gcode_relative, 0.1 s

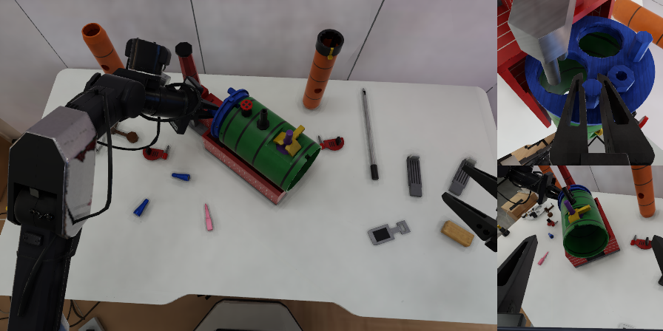R 315 -301 280, 70 71 -10, 62 -67 -41, 97. L 525 102 131, 28 -70 -66, 57 -43 70, 14. Camera 146 11 729, 39 1 -92, 4 -100 0

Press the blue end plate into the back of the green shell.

T1 G91 G1 X0.0 Y0.0 Z0.0 A0.0 B0.0 C0.0 S97.3
T2 G91 G1 X-0.4 Y0.3 Z-0.5 A0.0 B0.0 C0.0 S0.0
